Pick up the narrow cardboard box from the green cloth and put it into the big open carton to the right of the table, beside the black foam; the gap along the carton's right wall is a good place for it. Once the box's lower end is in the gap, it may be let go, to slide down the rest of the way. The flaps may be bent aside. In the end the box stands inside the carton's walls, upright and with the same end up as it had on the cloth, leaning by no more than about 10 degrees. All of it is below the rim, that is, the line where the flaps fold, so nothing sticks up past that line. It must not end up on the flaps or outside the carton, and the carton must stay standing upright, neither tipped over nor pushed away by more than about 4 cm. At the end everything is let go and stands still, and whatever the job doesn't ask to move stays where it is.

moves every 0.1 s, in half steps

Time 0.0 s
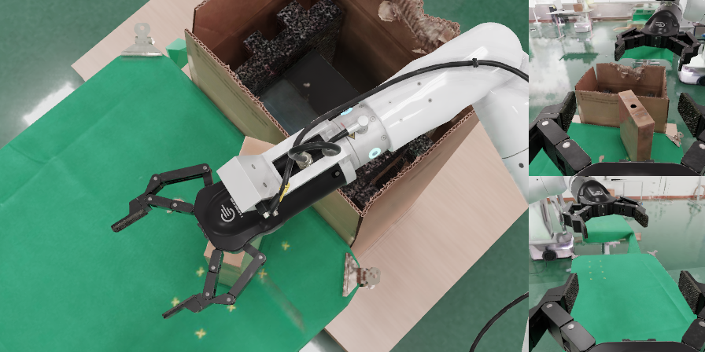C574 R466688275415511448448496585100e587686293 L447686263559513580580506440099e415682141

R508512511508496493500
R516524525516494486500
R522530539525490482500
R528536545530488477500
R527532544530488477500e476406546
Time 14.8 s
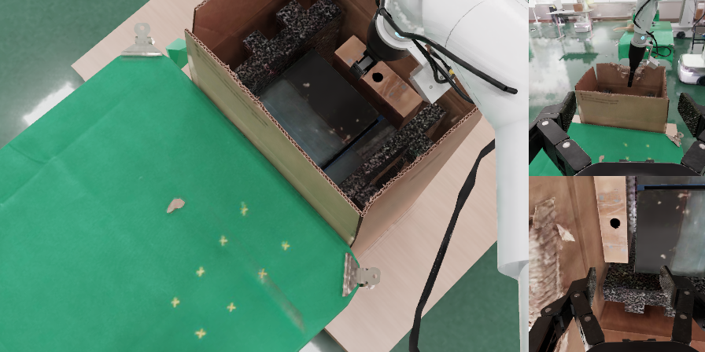C574 R547774378500597526426517435067e565651309 L447686263559513580580506440099e415682141

R500388482502498501520
R498386478500498500520
R497394480500500500518
R495404479499500502507
R499446484
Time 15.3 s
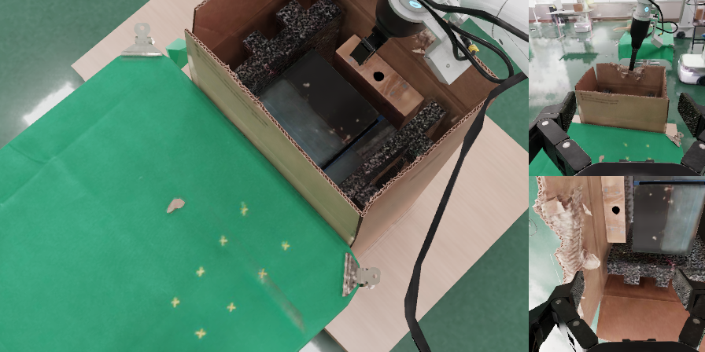C574 R546748374500597526426517435090e572634306 L447686263559513580580506440099e415682141

R501484494
R504504493
R504506493
R504506493e512508499
R504506493
R505504496
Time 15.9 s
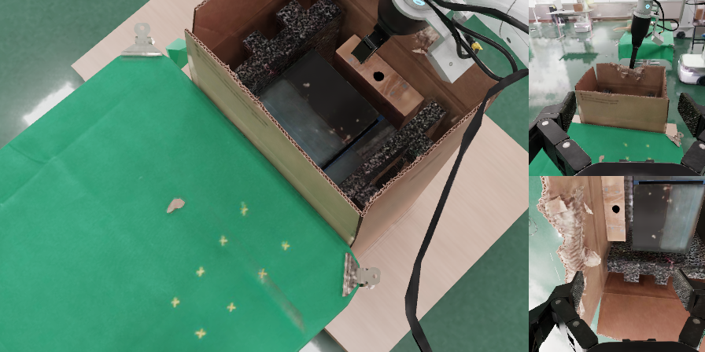C574 R546747373500597525426517435091e573633306 L447686263559513580580506440099e415682141

hold
hold
hold
hold
hold
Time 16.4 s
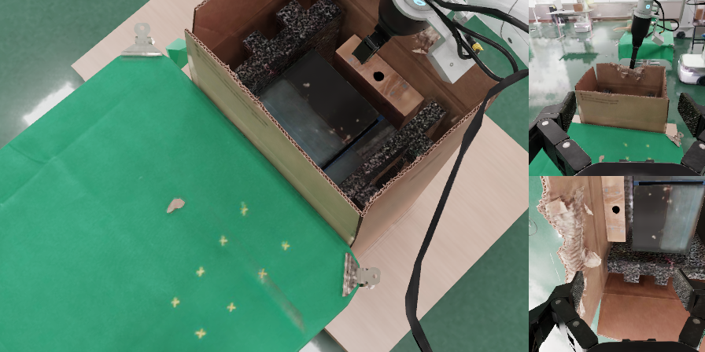C574 R546747373500597525426517435091e574633306 L447686263559513580580506440099e415682141

hold
hold
hold
hold
hold
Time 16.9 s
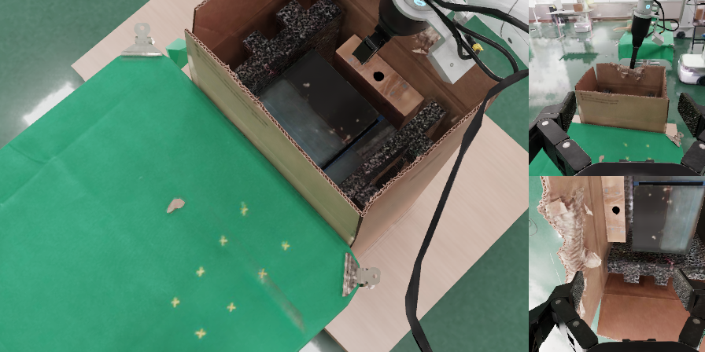C574 R546747373500597525426517435091e574633306 L447686263559513580580506440099e415682141

hold
hold
hold
hold
hold
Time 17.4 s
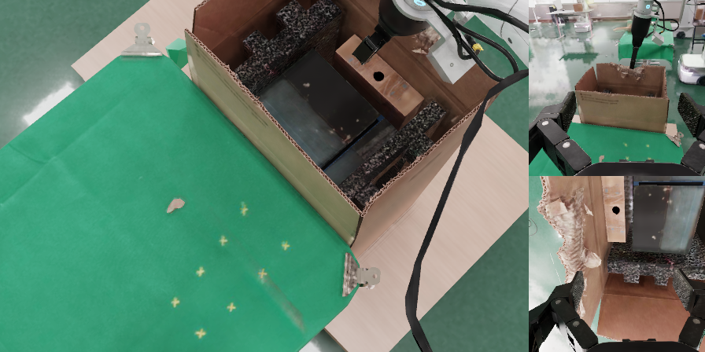C574 R546747373500597525426517435091e574633306 L447686263559513580580506440099e415682141

hold
hold
hold
hold
hold
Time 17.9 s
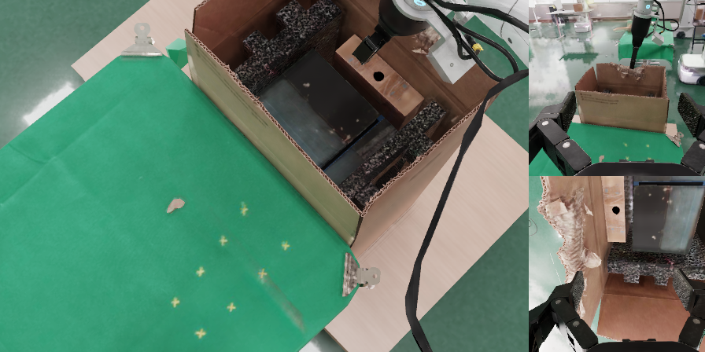C574 R546747373500597525426517435091e574633306 L447686263559513580580506440099e415682141

done
